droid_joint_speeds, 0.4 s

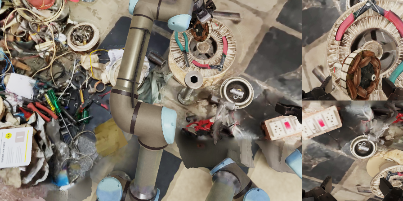R joints 45 -127 111 -95 -71 -40, 372 -361 412, 47 1 -88, 0 100 1, 87. L joints -100 -135 -37 269 70 -44, 765 -58 290, 5 -35 -93, -54 77 -32, 87. Camera 155 101 1280, 23 5 -97, 7 -100 -4

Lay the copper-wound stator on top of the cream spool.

[0.00, 0.00, 0.00, 0.00, 0.00, 0.00, 0.00, 0.09, 0.24, -0.04, -0.24, -0.01, 0.10, 0.00]
